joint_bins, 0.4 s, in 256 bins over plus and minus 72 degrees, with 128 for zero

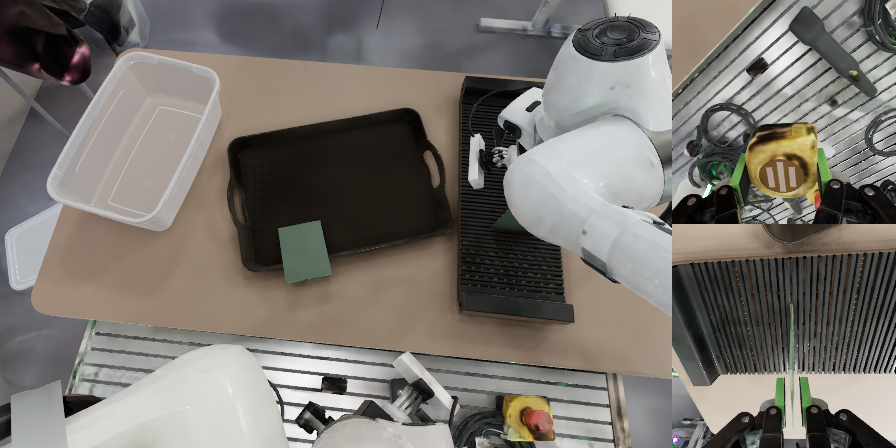R joints 0 -5 19 -128 -11 118 -65, 469 -293 255, -4 -21 -98, 100 -1 -4, 13. L joints -35 -22 -40 -138 -15 119 -31, 100 -21 278, 1 1 -100, -55 -84 -1, 59. Camera 162 -2 889, 36 4 -93, 11 -99 -1

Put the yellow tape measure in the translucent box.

128 125 128 131 129 123 127 128 130 119 151 118 134 126 171 57
